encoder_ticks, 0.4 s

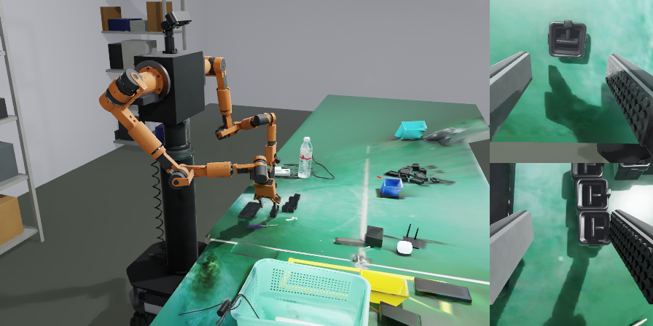R joints 130 -99 -106 -54 34 86 -73, 437 30 52, -3 53 -85, 100 2 -2, 54. L joints -91 -76 124 -118 -13 110 -39, 351 349 52, 0 0 -100, 0 -100 0, 54. Camera 935 -1682 909, -32 88 -34, 94 34 0
3524,926,847,1437,2439,3024,1214,54,1013,1180,3458,708,1905,3304,1606,54

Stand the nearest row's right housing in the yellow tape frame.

3513,940,900,1440,2443,3013,1169,55,1016,1183,3455,707,1907,3301,1605,56
